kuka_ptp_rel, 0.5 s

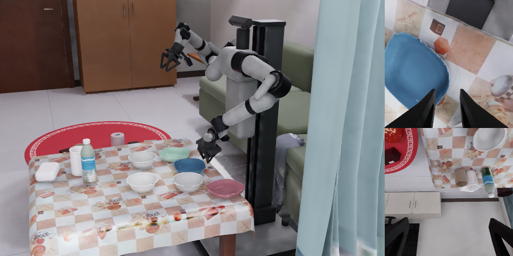R joints 50 84 116 -134 26 -67 -92, 282 -250 428, 58 2 -81, 0 100 3, 89. L joints -18 87 -58 -134 -52 -25 -35, 216 144 89, -5 -40 -92, -37 86 -35, 27. Camera 881 1759 873, -33 -88 -34, -94 35 0

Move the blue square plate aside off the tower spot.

L: PTP_REL {A1 1.89, A2 -0.33, A3 0.12, A4 2.51, A5 0.79, A6 -0.11, A7 5.12}
L: GRIP(26.5)
